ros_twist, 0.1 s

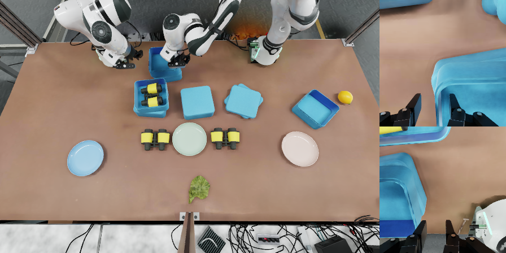R 150 -301 206, -47 -4 -88, 7 -100 1, 30. L 127 -55 112, -20 0 -98, 4 -100 -1, 42. Camera 823 19 936, -33 -1 -94, 0 100 -1

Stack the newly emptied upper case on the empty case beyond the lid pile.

right_twist: {linear: {x: 0.000, y: 0.000, z: 0.000}, angular: {x: 0.00, y: 0.00, z: 0.00}}
right_gripper: {position: 0.030}
left_twist: {linear: {x: 0.004, y: -0.003, z: -0.001}, angular: {x: 0.00, y: 0.00, z: 0.00}}
left_gripper: {position: 0.042}
